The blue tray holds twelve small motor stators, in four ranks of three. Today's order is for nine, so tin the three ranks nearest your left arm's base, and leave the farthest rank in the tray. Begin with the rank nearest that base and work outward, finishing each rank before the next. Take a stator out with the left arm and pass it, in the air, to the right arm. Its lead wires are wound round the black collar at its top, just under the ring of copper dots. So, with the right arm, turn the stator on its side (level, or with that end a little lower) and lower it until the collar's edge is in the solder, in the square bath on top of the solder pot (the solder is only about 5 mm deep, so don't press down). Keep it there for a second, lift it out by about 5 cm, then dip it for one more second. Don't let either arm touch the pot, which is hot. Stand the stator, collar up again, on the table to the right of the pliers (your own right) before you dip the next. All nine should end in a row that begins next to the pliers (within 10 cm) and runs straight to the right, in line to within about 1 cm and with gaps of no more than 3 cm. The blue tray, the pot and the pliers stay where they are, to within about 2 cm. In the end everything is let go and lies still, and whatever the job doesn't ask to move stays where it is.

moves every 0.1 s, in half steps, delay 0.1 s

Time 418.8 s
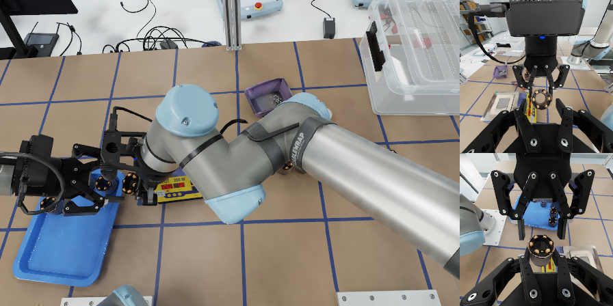C565 R439638293448585494490500599051 L435630293579561508510500401070

R513472503 L481482499
R507482502 L489490499
R504488501 L494496500
R502492501 L496498499
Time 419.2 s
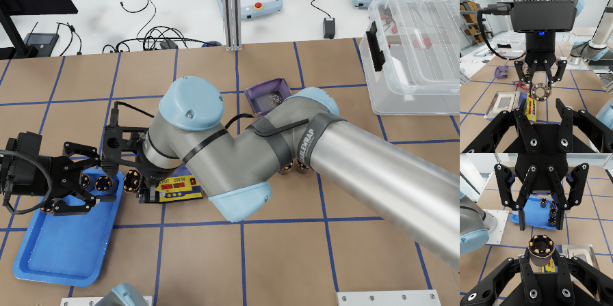C565 R441635293448585494490500599051 L432627293579561508510500401070

R500492502
R500494502
R500496500
R500498500
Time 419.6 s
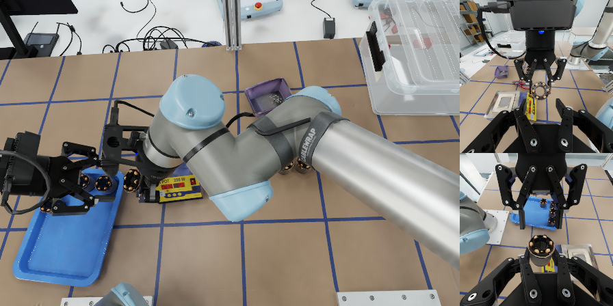C565 R441634294448585495490500599051 L432627293579561508510500401070

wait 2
L492508502503502503500
L465526507507512511500
L425554513514526521500
L375588519520544532500
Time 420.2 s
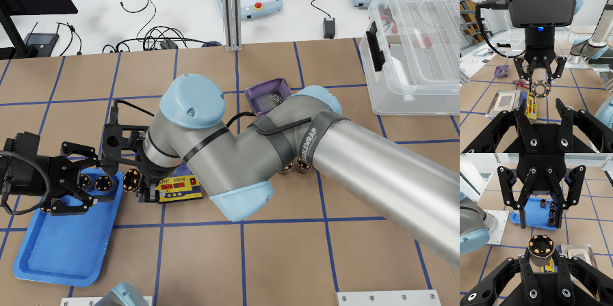C565 R441634294448585495490500599051 L431628293577563508509501400070

L322622524525562543500
L276650527527578551500
L314624522521564542500
L287638521519574545500
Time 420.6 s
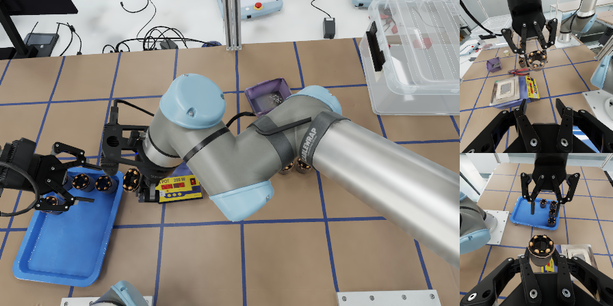C565 R441634294448585495490500599051 L412641296567574498485510402070

L267646517515580544500
L311618512511564534500
L290626509507570535500
L283628505505572536500
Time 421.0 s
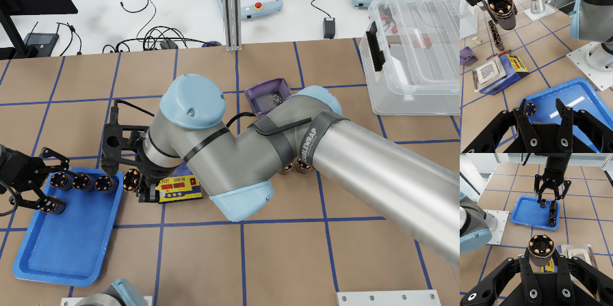C565 R441634294448585495490500599051 L387657298550585486454512412070

L278628502501572535500
L294618500500568531500
L337592498498552523500
L392562498498536515500
